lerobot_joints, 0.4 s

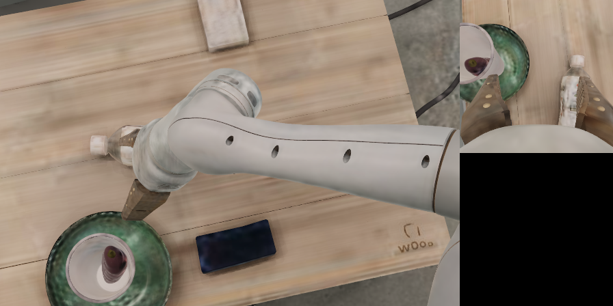R joints -18 44 64 92 -18 43 -38, 508 75 162, 5 52 -85, 99 -15 -4, 103. Camera 243 -11 1242, 24 -6 -97, -25 -97 0
{"j1.pos": -18.0, "j2.pos": 44.1, "j3.pos": 64.5, "j4.pos": 92.2, "j5.pos": -18.3, "j6.pos": 43.1, "j7.pos": -38.2, "grip.pos": 69}

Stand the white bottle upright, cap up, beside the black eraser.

{"j1.pos": -11.7, "j2.pos": 42.8, "j3.pos": 59.5, "j4.pos": 89.8, "j5.pos": -21.8, "j6.pos": 47.1, "j7.pos": -32.8, "grip.pos": 69}
